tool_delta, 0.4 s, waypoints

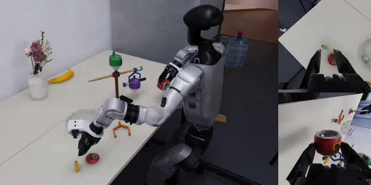R 116 601 1064, -62 67 -42, -42 -73 -54, 60. L -213 627 629, -57 81 -13, -21 0 98, 33. Camera 718, 0 52 85, 100 0 0

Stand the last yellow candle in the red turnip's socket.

R500500500500500500485 L501484507506500489499
